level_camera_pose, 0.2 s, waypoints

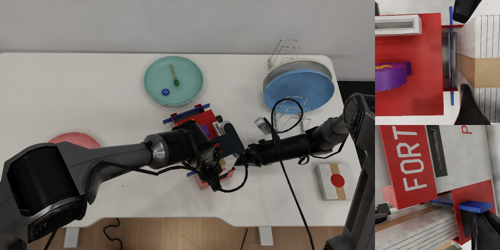R 156 795 284, -84 53 -7, 53 85 3, 3. L 69 713 239, 22 97 11, 39 1 -92, 28. Camera 854, 2 90 44, 100 -2 0
R539699321416553493553585503003 L517678310522597511539501408028

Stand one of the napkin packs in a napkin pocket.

R539699321416553493553585503002 L517681310522597511539501408022
